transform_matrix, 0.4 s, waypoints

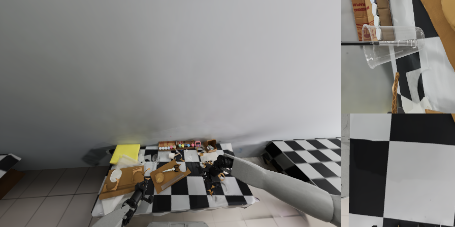R 370 -175 214, -15 39 -91, 99 8 -13, 26. L 376 238 132, 85 -32 -41, -39 14 -91, 3. Base. Camera 156 60 973, 77 0 -64, 0 -100 0
right matrix: -0.021 0.989 -0.145 0.370 0.918 0.077 0.390 -0.175 0.397 -0.125 -0.909 0.214; gripper: 0.026
left matrix: -0.353 -0.389 0.851 0.376 -0.936 0.144 -0.322 0.238 0.002 -0.910 -0.415 0.132; gripper: 0.003
base: 0.000 0.000 0.000

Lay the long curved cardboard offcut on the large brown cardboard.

right matrix: -0.021 0.989 -0.146 0.370 0.917 0.077 0.391 -0.175 0.398 -0.126 -0.909 0.214; gripper: 0.027
left matrix: 0.089 -0.411 0.907 0.404 -0.996 -0.030 0.084 0.359 -0.007 -0.911 -0.412 0.125; gripper: 0.000
